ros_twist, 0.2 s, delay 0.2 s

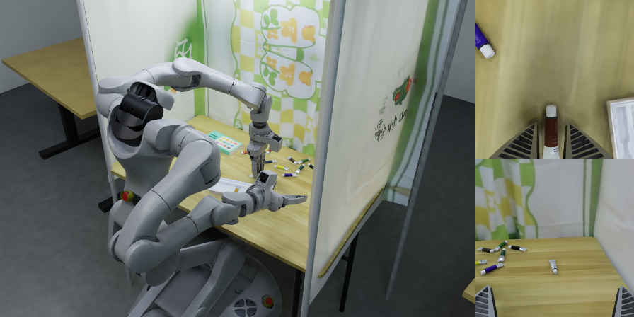R 356 -264 167, 93 -2 -37, -2 -100 0, 119. L 519 -3 24, -1 0 -100, -98 -18 1, 26. Camera -808 -994 1235, 64 53 -56, 64 -77 0

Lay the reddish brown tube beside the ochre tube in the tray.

right_twist: {linear: {x: 0.000, y: 0.000, z: 0.000}, angular: {x: 0.00, y: 0.00, z: 0.00}}
right_gripper: {position: 0.119}
left_twist: {linear: {x: -0.001, y: 0.001, z: -0.007}, angular: {x: -0.01, y: -0.01, z: 0.00}}
left_gripper: {position: 0.012}
